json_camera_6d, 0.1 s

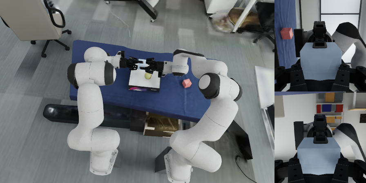R 36 -198 1212, -99 -11 2, -10 87 -48, 43. L 27 -197 1210, 99 11 -4, 2 -48 -88, 43. Camera 1197, 2 -47 -88
{"right": {"position": [0.036, -0.198, 1.212], "rotation": [-0.034, 0.477, 0.878, -0.103, 0.872, -0.478], "gripper": 0.043}, "left": {"position": [0.027, -0.197, 1.210], "rotation": [0.116, -0.872, 0.476, 0.015, -0.478, -0.878], "gripper": 0.043}}

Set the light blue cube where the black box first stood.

{"right": {"position": [0.036, -0.198, 1.212], "rotation": [-0.034, 0.477, 0.878, -0.103, 0.873, -0.477], "gripper": 0.003}, "left": {"position": [0.027, -0.198, 1.213], "rotation": [0.108, -0.874, 0.473, 0.021, -0.474, -0.880], "gripper": 0.003}}
